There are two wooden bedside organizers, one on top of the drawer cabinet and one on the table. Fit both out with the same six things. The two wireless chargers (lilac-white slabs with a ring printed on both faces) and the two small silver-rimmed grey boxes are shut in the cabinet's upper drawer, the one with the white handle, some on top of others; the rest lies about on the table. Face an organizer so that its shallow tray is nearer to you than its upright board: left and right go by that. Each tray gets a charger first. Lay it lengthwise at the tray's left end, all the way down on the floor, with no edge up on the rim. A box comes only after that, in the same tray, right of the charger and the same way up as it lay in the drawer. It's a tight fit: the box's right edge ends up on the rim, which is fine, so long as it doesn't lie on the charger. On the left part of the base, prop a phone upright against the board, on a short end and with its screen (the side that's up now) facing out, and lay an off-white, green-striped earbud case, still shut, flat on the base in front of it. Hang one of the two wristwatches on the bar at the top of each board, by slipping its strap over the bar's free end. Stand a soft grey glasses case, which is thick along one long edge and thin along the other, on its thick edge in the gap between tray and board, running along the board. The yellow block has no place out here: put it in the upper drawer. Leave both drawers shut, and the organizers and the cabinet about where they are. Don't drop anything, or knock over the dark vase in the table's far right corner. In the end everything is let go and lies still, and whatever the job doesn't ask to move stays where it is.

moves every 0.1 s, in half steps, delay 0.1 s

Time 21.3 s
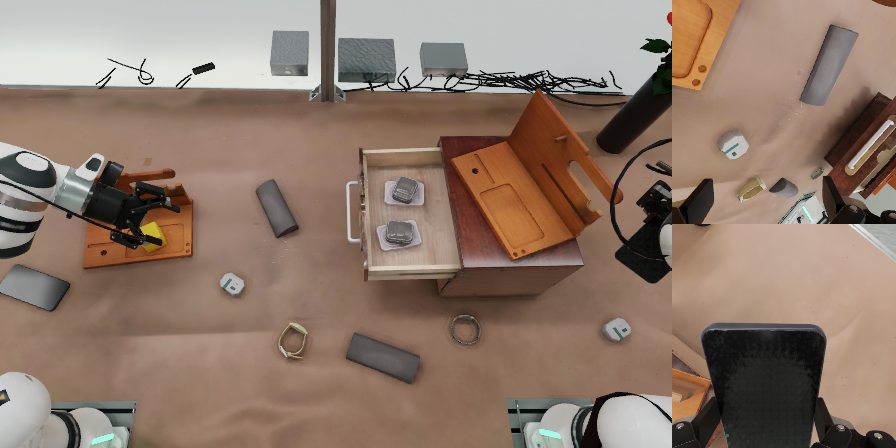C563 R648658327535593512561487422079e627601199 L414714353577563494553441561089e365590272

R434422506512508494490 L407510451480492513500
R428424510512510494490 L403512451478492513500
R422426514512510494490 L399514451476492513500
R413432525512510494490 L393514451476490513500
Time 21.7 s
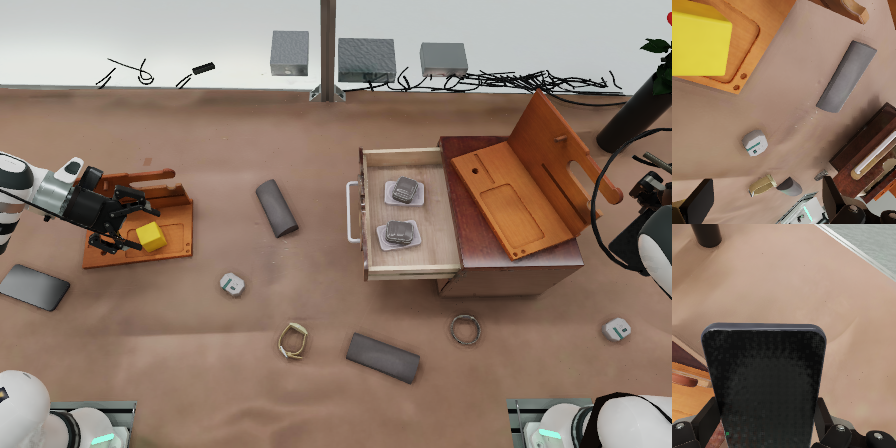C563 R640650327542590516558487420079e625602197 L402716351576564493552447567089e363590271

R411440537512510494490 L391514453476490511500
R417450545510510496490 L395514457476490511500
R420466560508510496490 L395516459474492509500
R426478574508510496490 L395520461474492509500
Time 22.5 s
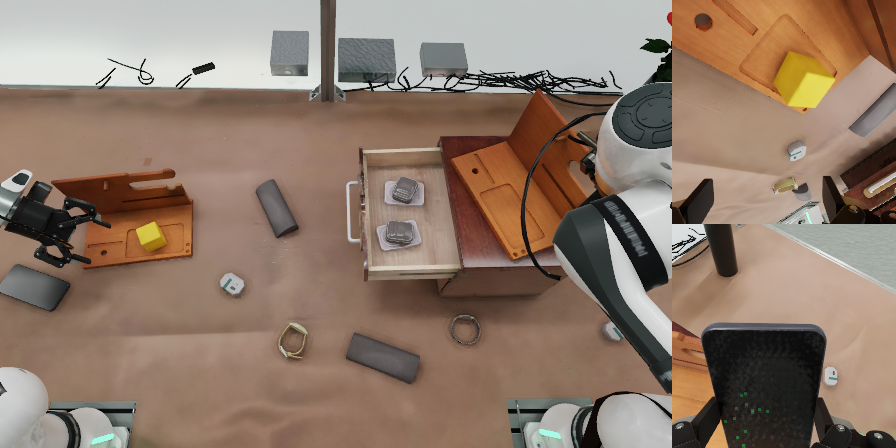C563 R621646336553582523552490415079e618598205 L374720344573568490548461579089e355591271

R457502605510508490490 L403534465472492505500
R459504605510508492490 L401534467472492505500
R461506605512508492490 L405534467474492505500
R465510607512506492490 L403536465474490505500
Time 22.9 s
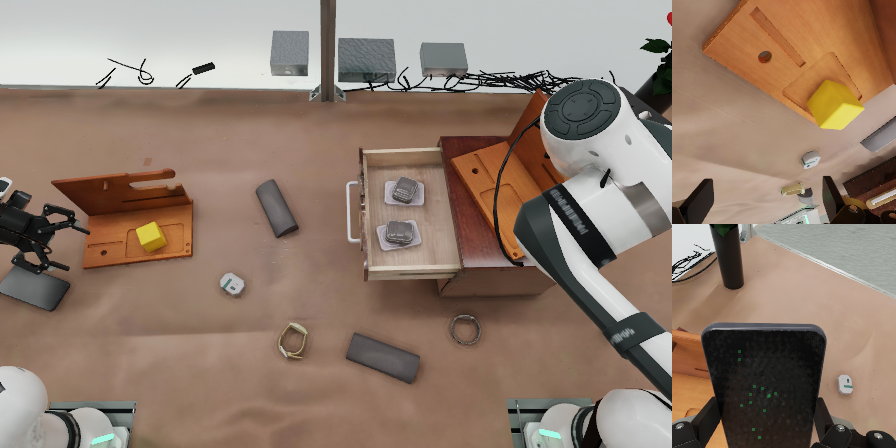C563 R616650347559577524548490413079e614594216 L361724341572568487545469584089e349594274

R465512607512506492490 L403538463472490505500
R467514605512506494490 L407538463472492505500
R467516607512508494490 L407540463472492503500
R467518609512508496490 L405542463472492503500
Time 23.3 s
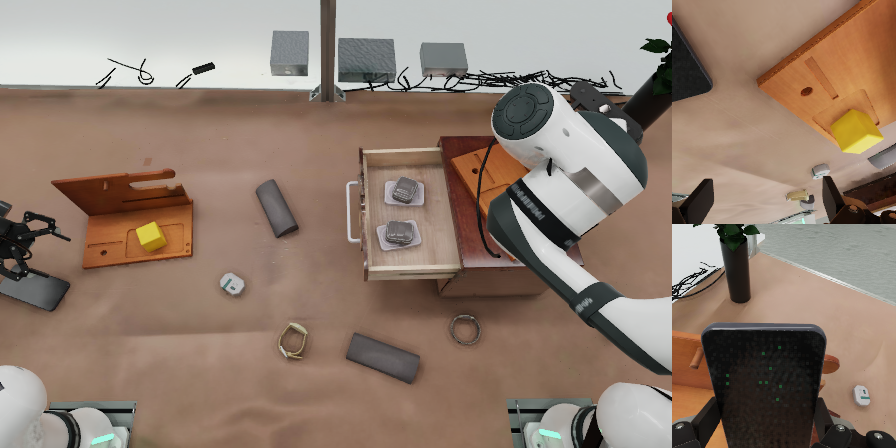C563 R613656357565571526545491411079e611590227 L348729339571568485541477588089e342598277

R469518607512508496490 L409542463472492505500
R469522609512506498490 L407546461472490505500
R471524609512508498490 L407548461472490505500
R473524603510508500490 L413546461474492505500
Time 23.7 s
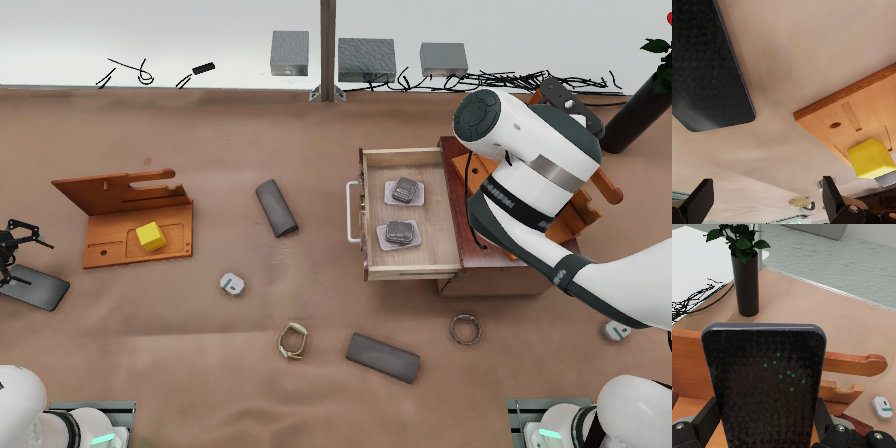C563 R610661368571564529543493410079e612587242 L336734336571568483537485592089e335603280

R475526601510510500490 L419544461474492503500
R477526599510512504490 L429540464476494503500
R479526593508512506490 L439534466478496503500
R481524583506512510490 L451526470480496503500
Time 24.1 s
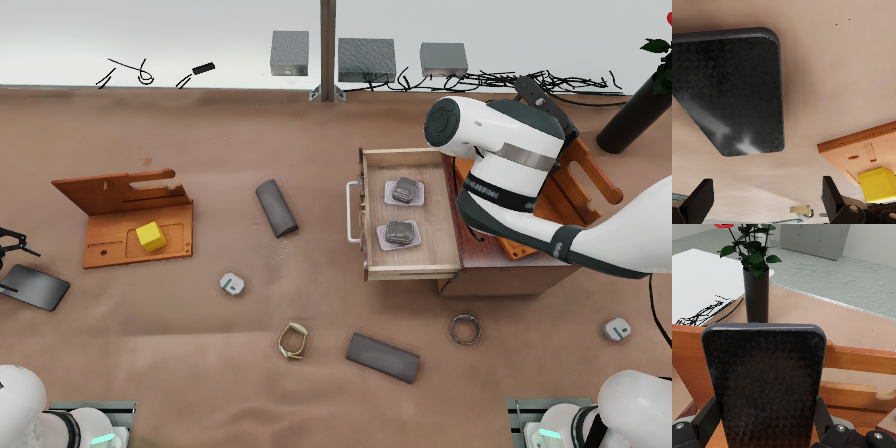C563 R608666378576557532542495409079e619587262 L325741334571567481533492594089e329609283

R484520572506510510490 L467514473484498504500
R486514562506510508490 L479506475486500504500
R490504552506510504490 L485500474486502504500
R495498546506510502490 L487498474488502504500
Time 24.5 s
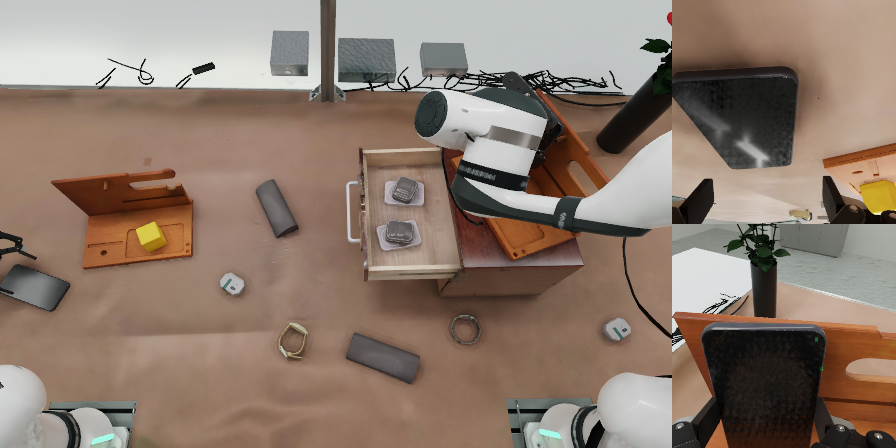C563 R606671386576557532541497409079e627590278 L322743333572567480531494595089e326612284

R497496542506510502490 L487500474488502504500
R499498542506510502490 L489500474488500504500
R501500542506510502490 L491500478490500502500
R501502542504510502490 L494500486494500502500
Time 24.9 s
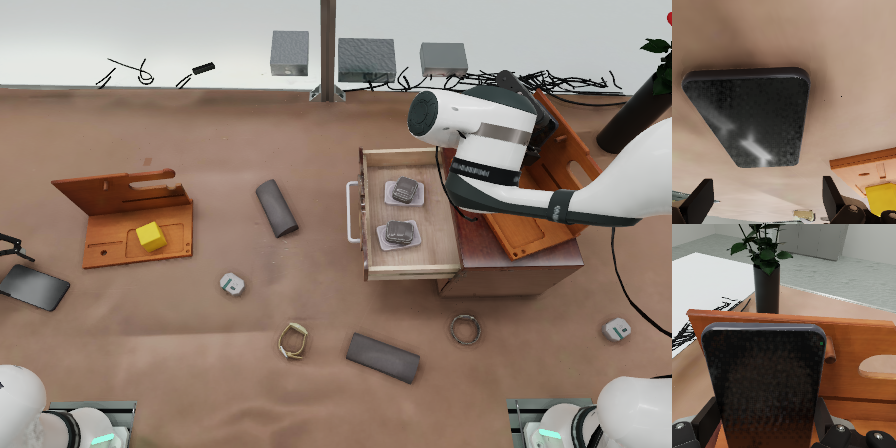C563 R605672388577555532540498408079e628592284 L321743332571567478532498595089e326612284

R501500536504510504490 L496500492
R503498532504510504490
R505494528504508504490
R505492526504508504490
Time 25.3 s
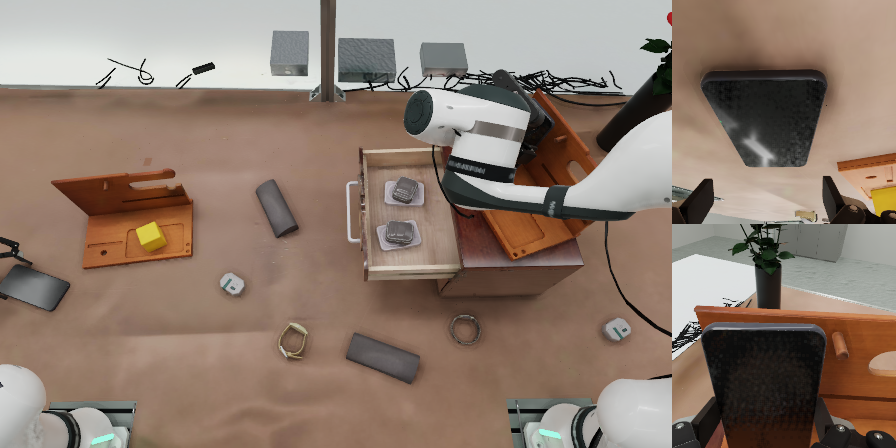C563 R604674390577555532540498408079e629594287 L320743330570567476532500595089e326612284

R505490524504508504490
R505490524504508504490
R503494522502508504490
R502498516500506504490
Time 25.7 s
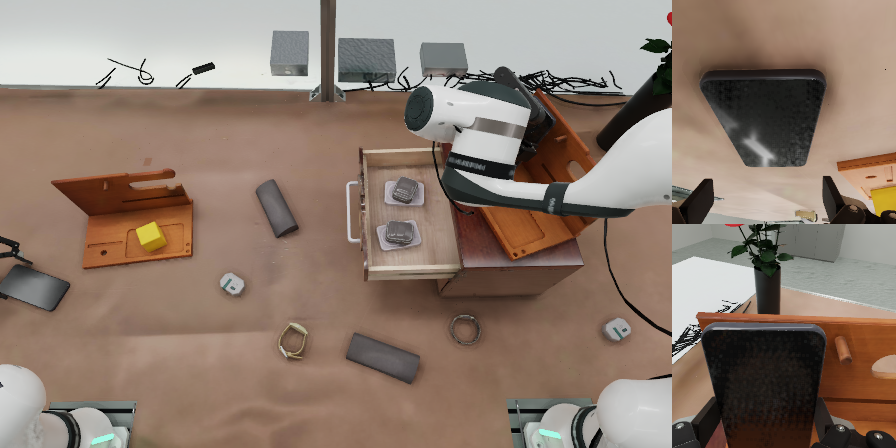C563 R605673392578555531538499407079e629595288 L320743330570567476532500595089e326612284

R500502510
R498502504
hold
R500494496
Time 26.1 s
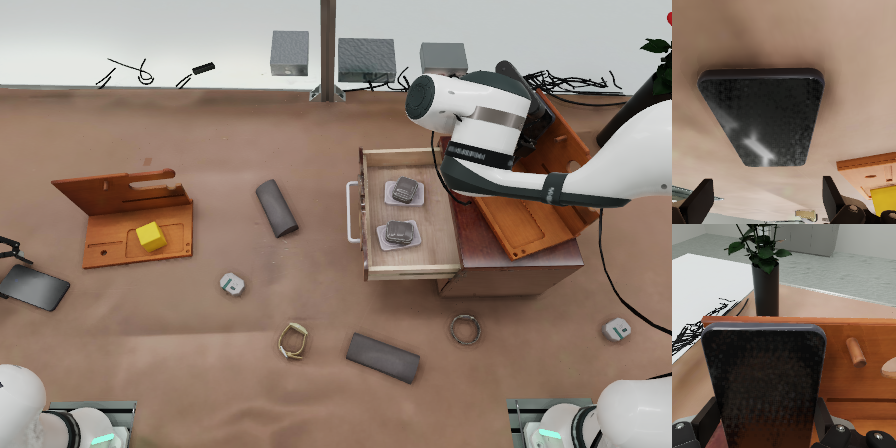C563 R605673394577557529536499407079e629596291 L320743330570567476532500595089e326612284

R500494496
R502494496
R502494496
R504494498
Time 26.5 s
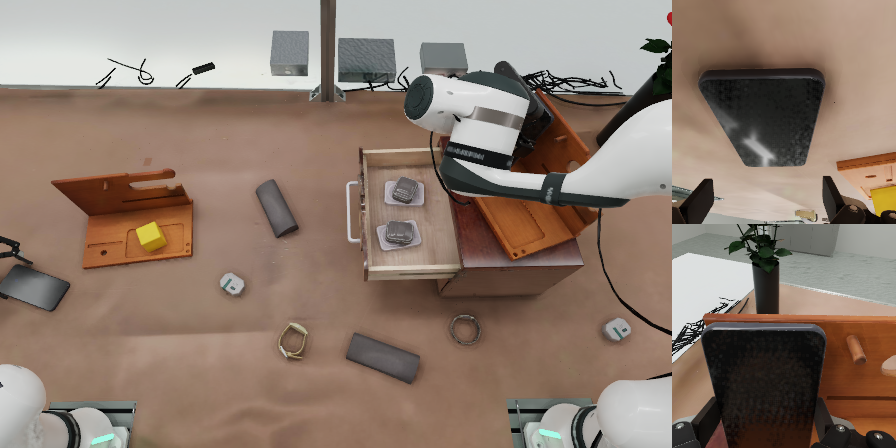C563 R604673394577556529536499407079e629596291 L320743330570567476532500595089e325612284

R504494498
R504494498
R504494498
R508500502500498500490 L500520500
R512508506500498502490 L500538500
R520516511 L498546500
R528526513 L498550502
R524530513 L496536504
R518532509 L492522506
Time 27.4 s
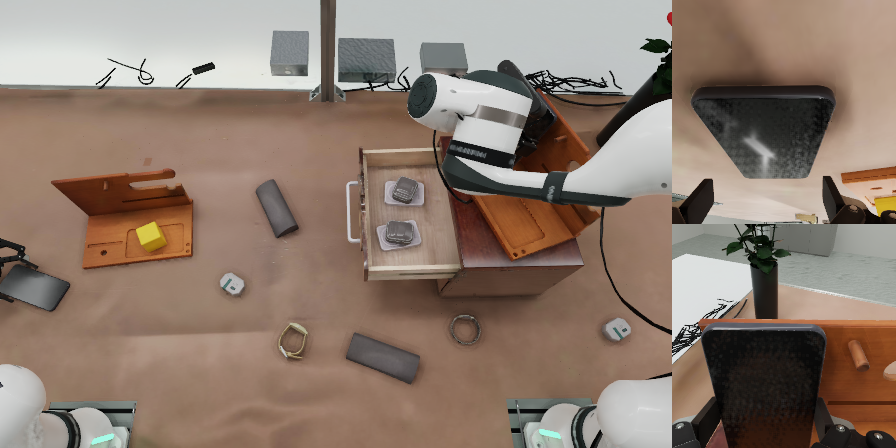C563 R607674395577556529535500406079e630596291 L321748329571566476532501595089e324614285

R510530506 L490512508
R506528504 L490506508
R502524504 L492506506
R502520504 L492506506
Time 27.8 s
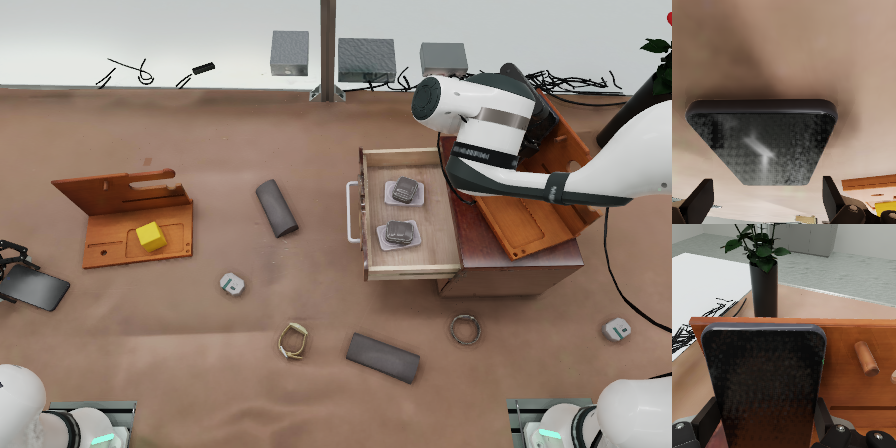C563 R609676395578556529535499406079e630596291 L321750330571566476531501595089e323616286

R500518504 L494506504
R500518504 L496504502
R500518504500496504514 L498510502
R502516504500496502509 L500514500
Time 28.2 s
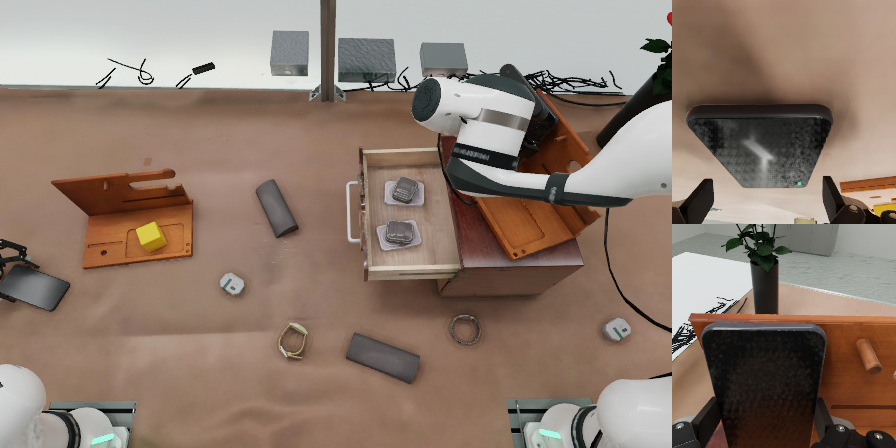C563 R608677395577557529536499407079e630596291 L320750330570567476531500595089e323616286

R504510502500498502509 L500516500
R502504500500500502505 L500518500
R494500496 L500516500
R490496492 L498516500
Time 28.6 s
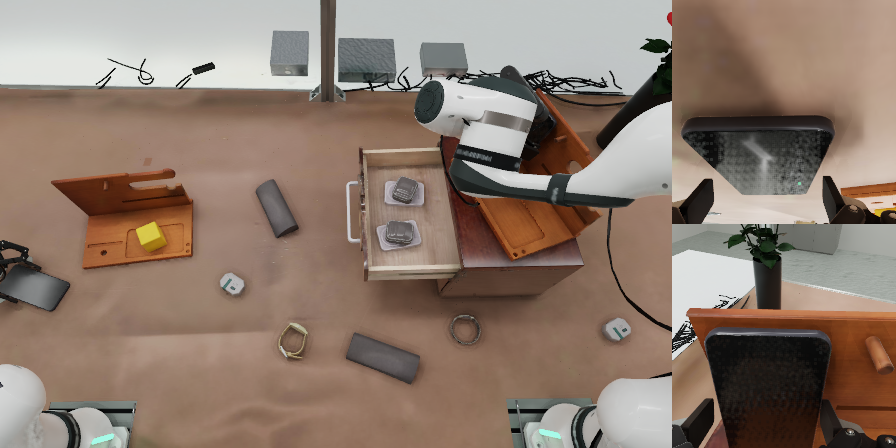C563 R609678396576557530537500407088e631596291 L320752330570567477531500595089e322617286

R480490489 L498510500
R476486485 L498506500
R474482485
R475482483498500500500
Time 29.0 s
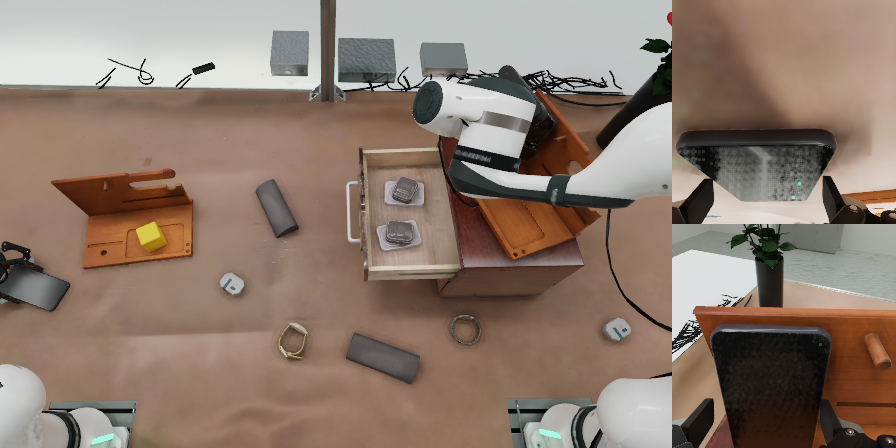C563 R607677396576557531538500407088e631596291 L320754330571567477531500595089e322618287

R477482483
R479484481
R479484481
R481484479496504500500
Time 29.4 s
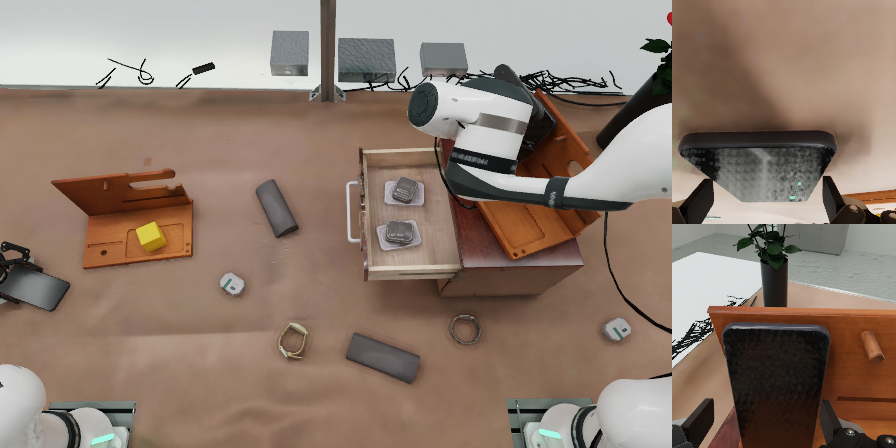C563 R604676395575557533540501408088e630596290 L320754330570567477532500595089e322618287

R485488482496506500500
R490490484494506500500
R492492484494506502500
R494494486494506502500
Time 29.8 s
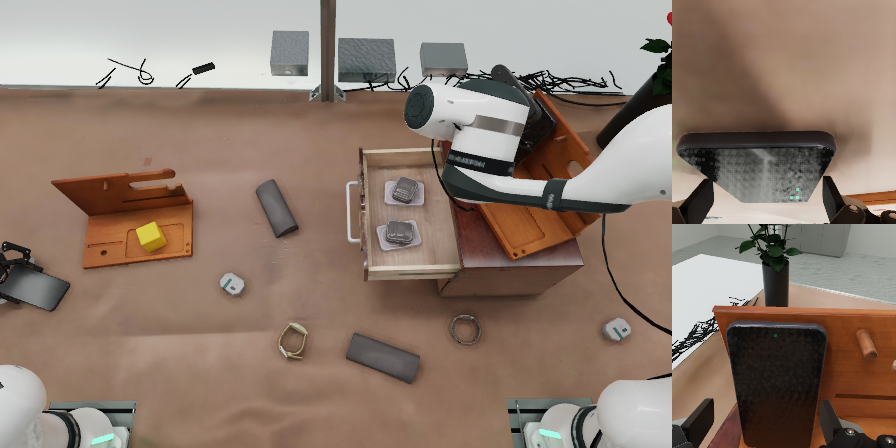C563 R603675395576556534540501408088e629596290 L320754330570567476532500595089e322618287

R494494486494506502500
R492496488494506502500
R492498492496504502500
R496500496
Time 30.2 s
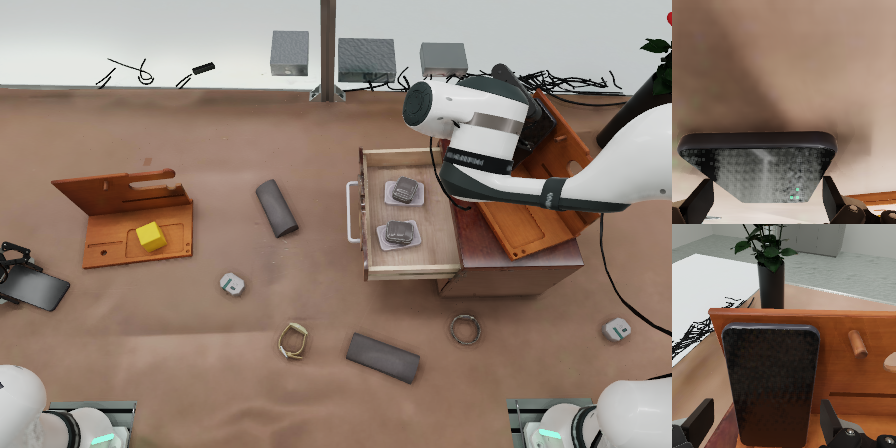C563 R602673393576556531538501407088e629596290 L320754330570567476532500595089e322618287

R500504500
R504506502
R504506504
R500504502
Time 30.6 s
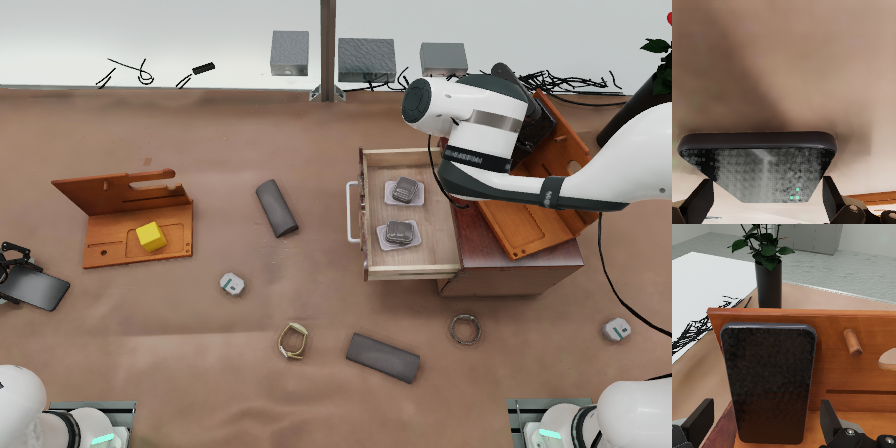C563 R603673393576557531537500407088e628596290 L320754330570567476532500595089e322618287

R498504502
R496504502
R496504502
R498504502
R498504502
R498504502
R484500496494486500487 L502498500500500500460
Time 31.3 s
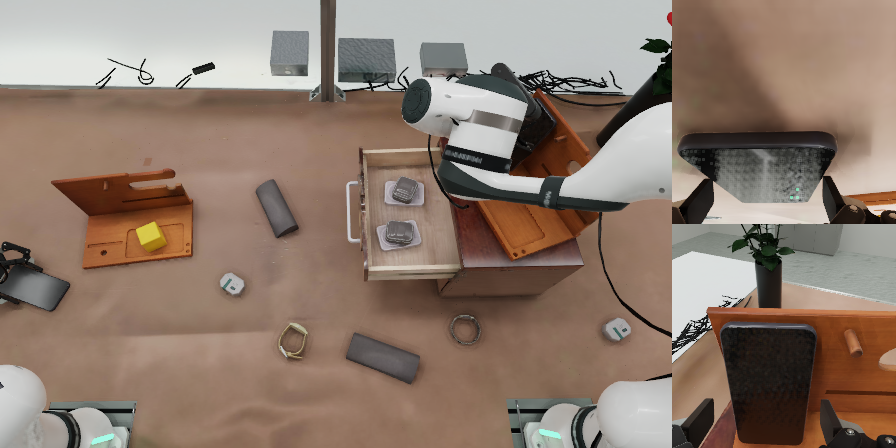C563 R603673393576557531537500407088e628596290 L320754330570567476532500595089e322618287

R468496491490470500487 L502498500500500500460
R457494481486458500488 L502498500500500500460
R459488469486452498500 L502500500500500500460
R469484457488448494500 L502490500500500500460
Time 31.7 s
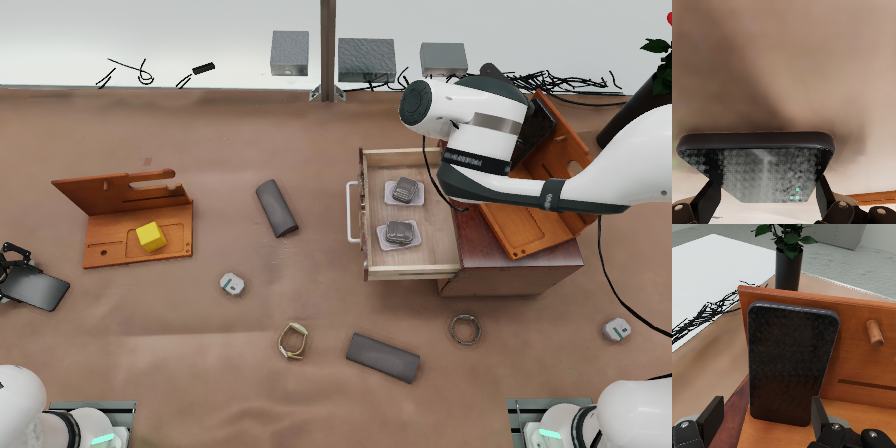C563 R595675393570562536550495414075e628594287 L320754330570567476532500595080e322618287

R479484451490448490500 L502482500500500500460
R486490448490448486500 L502452502504502504490
R492494446492450484500 L504424504508506508490
R494498446492450484500 L508406508519516517490
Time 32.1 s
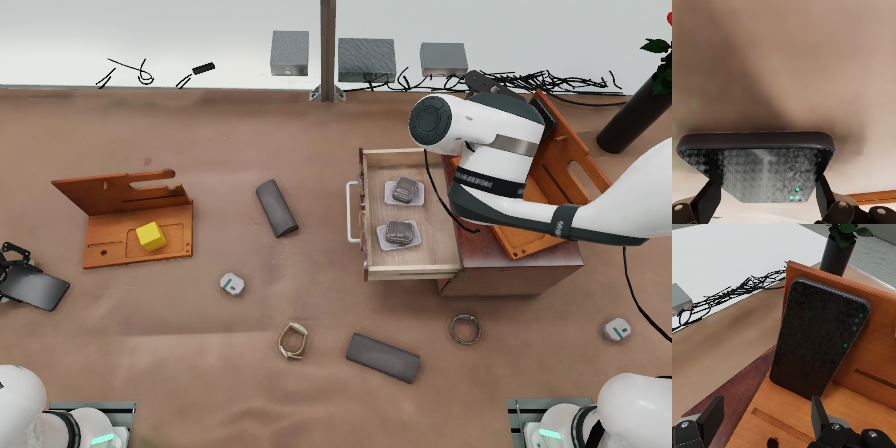C563 R586675389555568548572489432075e625588273 L319753331570568476532500595080e323617287

R496500448494452484500 L516398506527524523490
R499502452494452484500 L528402505533528529490
R497506452494452486500 L534412501535530535490
R491510452492452488500 L538424499535532537490
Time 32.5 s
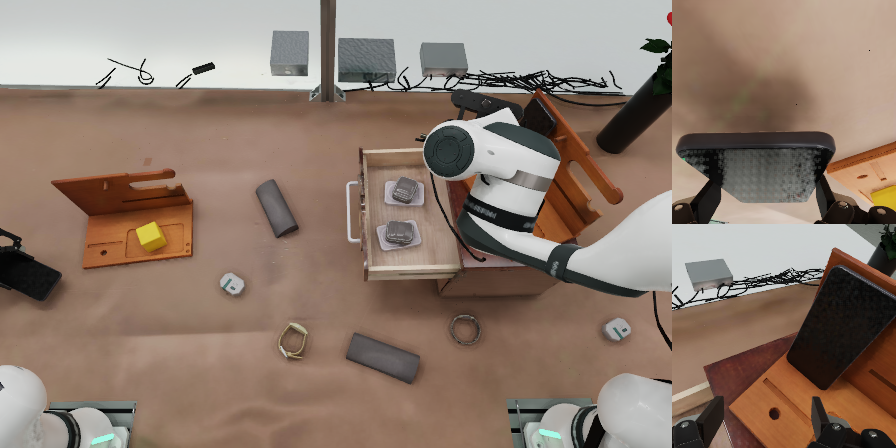C563 R580676384543570557588483455075e617586255 L320741336562576480542490590080e331607282

R490516450490452490500 L540432497535532537490
R488520450488452492500 L542440501535532537490
R488522450488452492500 L542444503535532537490
R487526452488450494500 L544450509537532537490
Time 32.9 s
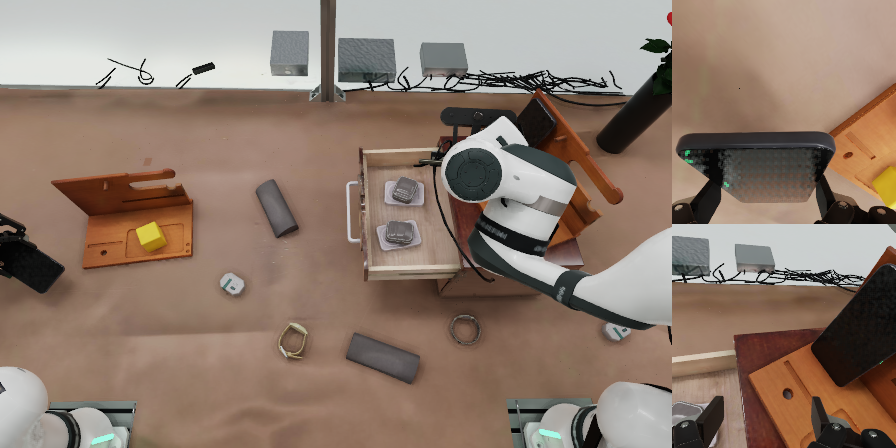C563 R574678379529574561596478481075e616586246 L325733340546588487557482580080e345596275

R487528452488450494500 L546454513537532537490
R488530450488450494500 L547458519537530537490
R486532450488452494500 L549462524539530535490
R486534450488452494500 L551466528539528535490
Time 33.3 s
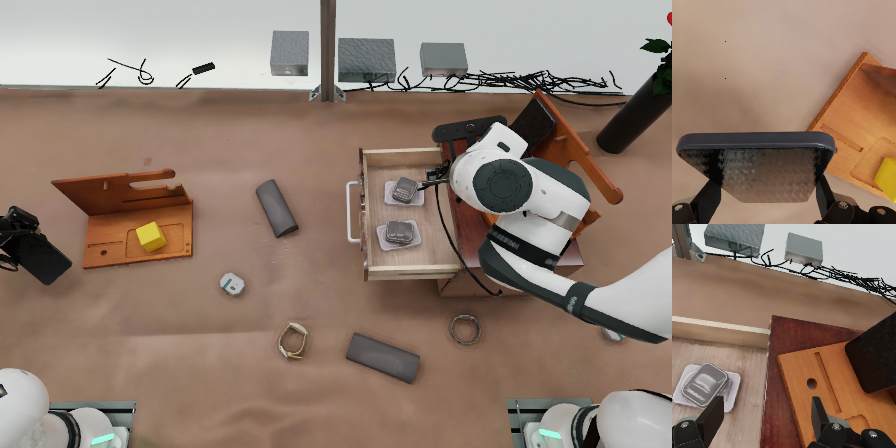C563 R568682374513578561597477509075e619585243 L331728345529595497573480566080e357589267

R484536449486452494500 L549470530539528533490
R484538449486450496500 L547474531539528533490
R479542451484450496500 L545476533539528533490
R477548453484450496500 L543478535541528533490
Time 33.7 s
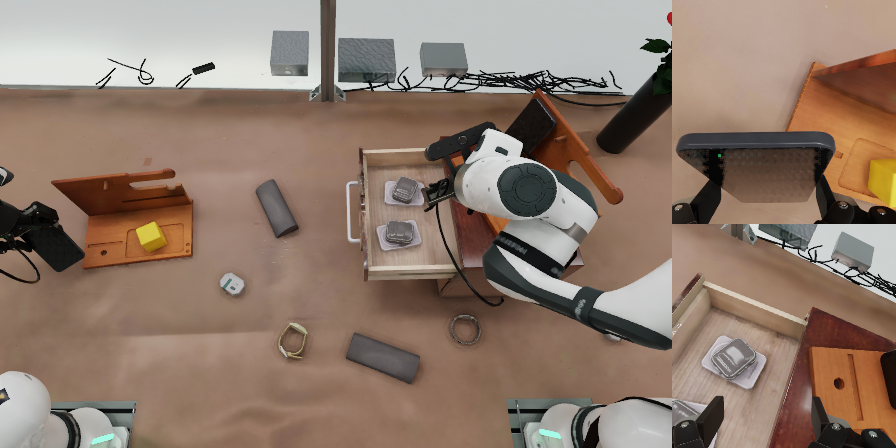C563 R564685369499582557590476536075e623585243 L339726352515598511585481549080e366587262

R475554455482450497500 L543480537541528533490
R471560459482448497500 L539484539539528533490
R469562463480448497500 L537486539539528533490
R469564465480448497500 L535488541537526531490
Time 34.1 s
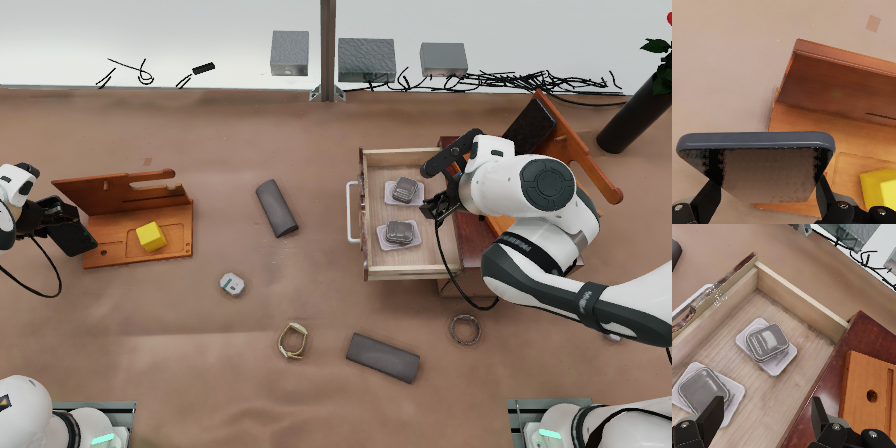C563 R559690364487587548577479560075e627584246 L345726359503596529594487532080e370586261

R469564467482448497500 L533492545535526529490
R469562471482448497500 L532502551529520525490
R467560475484450498500 L532510557523516521490
R467560481482450497500 L521512543516510512490
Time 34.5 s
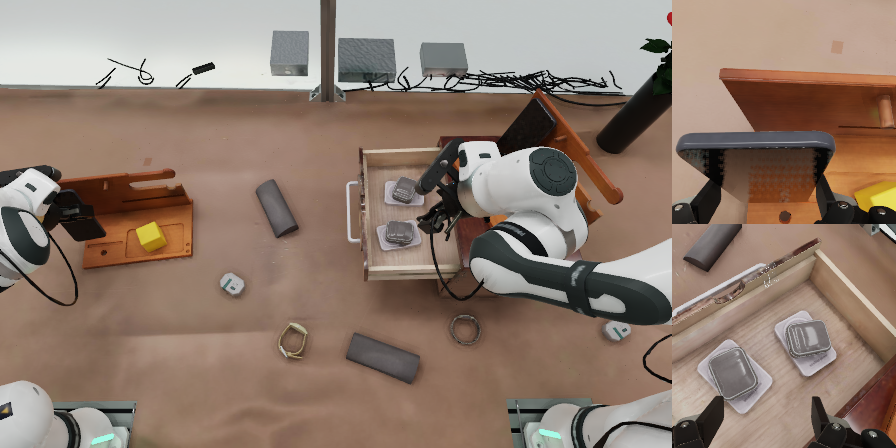C563 R555697359476591534558485580075e628584252 L351725366495589545598496518080e371587263

R469558483482452495500 L509508528508504508490
R476546489484464496500 L493500520506500504490
R478542491486470496500 L488492516506498504490
R482538491488474496500 L490488516506498504490
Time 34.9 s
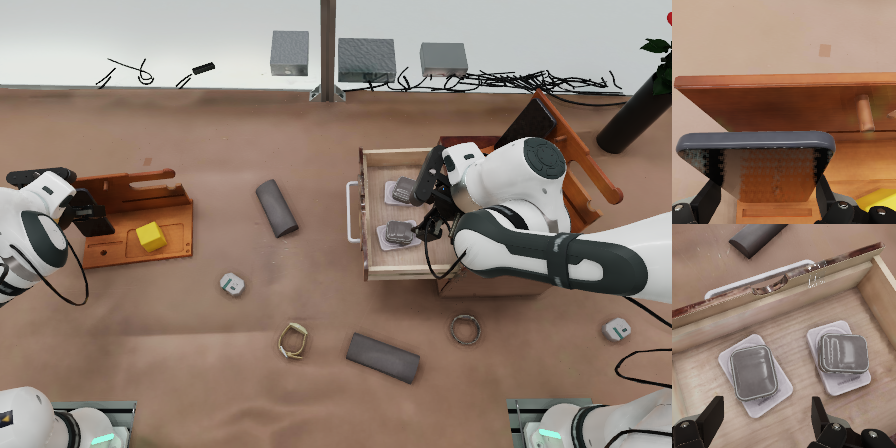C563 R551704357471593522538490592075e626585259 L354727369495588547599499514080e370589269

R484536490488474496500 L492490512506498504490
R488532490488478498500 L496494510
R492526492490484498500 L498498506
R492524494492486498500 L500500504
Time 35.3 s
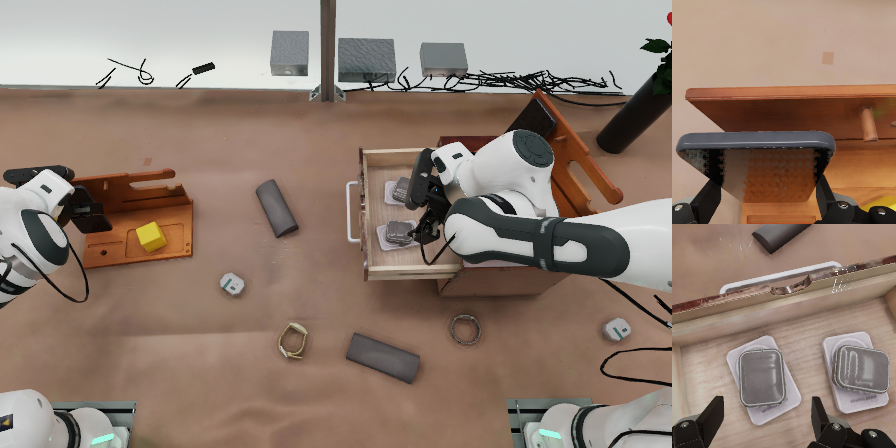C563 R548707357470594514526494596075e623586263 L353726370493587549599500515080e370589269

R492526492490486498500
R490528490490484498500
R492526492490484498500
R496522494492490498500
